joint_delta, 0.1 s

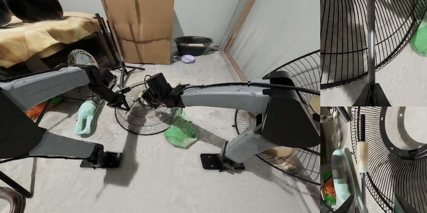R joints 56 98 69 -7 5 84, 290 91 171, 53 61 -59, -24 -55 -80, 38. L joints -7 83 66 -73 34 13, 230 188 151, -6 -55 -83, -33 -78 53, 5. Camera -69 -3 548, 62 2 -78, 1 -100 -1

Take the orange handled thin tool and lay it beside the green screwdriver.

R500500500500500500499 L479518529508524474495
